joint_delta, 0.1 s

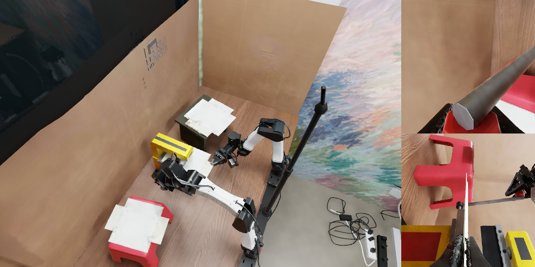R joints 8 104 32 68 -64 -93, 346 -50 182, 31 95 0, 0 0 100, 2. L joints -4 105 113 -47 -2 87, 513 218 334, 77 -3 -64, -64 1 -77, 29. Camera 106 617 1367, 26 -55 -79, -90 -43 0

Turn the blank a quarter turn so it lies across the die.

R501495498497500500498 L500500500500500500499
